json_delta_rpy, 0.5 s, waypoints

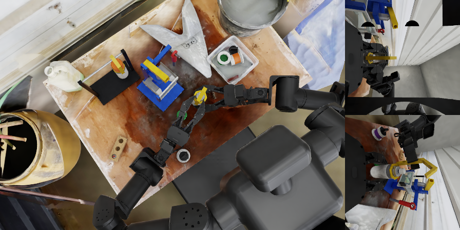R 335 -17 124, 49 77 -40, 84 -54 -2, 50. L 317 1 240, 41 -88 24, -90 -43 -1, 30. Camera 226 175 1210, 10 -7 -99, -57 -82 0

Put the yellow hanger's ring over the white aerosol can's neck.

{"right": {"position": {"x": 0.1, "y": 0.1, "z": 0.3}, "rotation": {"roll": 0.2, "pitch": -0.1, "yaw": 0.0}, "grip": 0.07}, "left": {"position": {"x": -5.4, "y": 10.5, "z": -0.4}, "rotation": {"roll": 0.4, "pitch": 0.4, "yaw": 0.0}, "grip": 0.29}}
